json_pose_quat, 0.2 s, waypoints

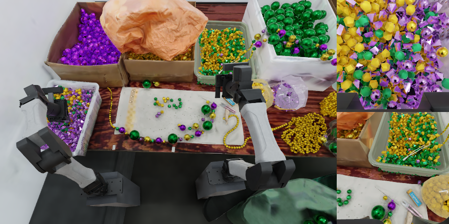R 331 -310 233, 75 -2 -66, -3 -100 1, 73. L 318 468 116, 35 -1 -94, 0 -100 2, 30. Camera -124 -19 958, 46 -3 -89, -10 -100 -2
{"right": {"position": [0.331, -0.310, 0.233], "rotation": [0.008, 0.911, -0.011, 0.412], "gripper": 0.073}, "left": {"position": [0.318, 0.468, 0.116], "rotation": [0.008, 0.984, 0.004, 0.177], "gripper": 0.030}}

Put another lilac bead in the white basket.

{"left": {"position": [0.319, 0.468, 0.120], "rotation": [0.006, 0.983, 0.003, 0.182]}}
